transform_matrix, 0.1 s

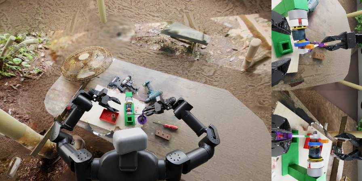R 442 -103 185, -4 83 -56, 100 5 1, 14. L 469 89 218, -14 -81 -57, -98 17 0, 58. Camera -123 -17 1357, 55 -2 -83, 0 -100 2
right matrix: -0.032 0.999 -0.036 0.442 0.562 0.048 0.826 -0.103 0.827 0.007 -0.563 0.185; gripper: 0.014
left matrix: -0.100 -0.985 -0.141 0.469 -0.565 0.173 -0.807 0.089 0.819 -0.001 -0.573 0.218; gripper: 0.058

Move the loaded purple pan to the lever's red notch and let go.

right gripper: 0.040
left matrix: -0.099 -0.985 -0.141 0.469 -0.565 0.172 -0.807 0.089 0.819 -0.001 -0.573 0.218; gripper: 0.059
